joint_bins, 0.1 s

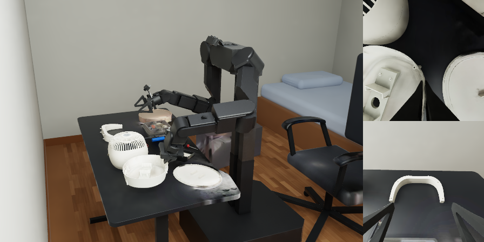R joints 3 6 -3 -114 -4 0 41, 438 -240 141, 94 -3 -34, -2 -100 3, 99. L joints 48 -51 -50 68 -2 -72 7, 461 330 74, 15 -51 -85, -98 3 -19, 3. Camera 908 1746 802, -32 -88 -34, -94 35 0

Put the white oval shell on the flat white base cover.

128 128 128 128 128 128 128 252 125 126 130 131 143 129 112 0
